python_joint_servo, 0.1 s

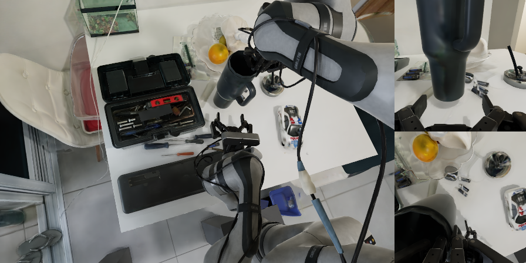R joints 5 -5 -15 -128 -1 122 19, 496 -399 262, -1 1 -100, -51 -86 0, 7. L joints 59 -97 -106 -99 27 178 -128, 444 -352 67, 92 -31 -23, -32 -95 0, 89. Camera 201 -16 872, 24 -23 -94, -30 -94 15
right.servo_j([0.080, -0.086, -0.268, -2.234, -0.012, 2.132, 0.337])
right.gripper.move(0.007)
left.servo_j([1.022, -1.700, -1.855, -1.722, 0.471, 3.104, -2.233])
left.gripper.move(0.089)

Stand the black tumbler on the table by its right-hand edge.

right.servo_j([0.081, -0.096, -0.265, -2.210, -0.026, 2.107, 0.348])
right.gripper.move(0.000)
